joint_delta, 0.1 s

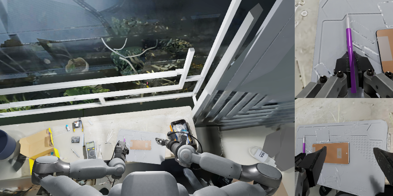R joints -16 23 -49 133 121 -2 49, 368 -89 144, 43 36 -83, -5 -91 -42, 70. L joints 13 -37 77 -120 -90 -8 -64, 364 162 13, 57 -2 -82, -5 -100 -1, 7. Camera 52 10 1366, 45 -1 -89, -1 -100 1

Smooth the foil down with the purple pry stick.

R500499500500498501499501 L496499498495497504502513
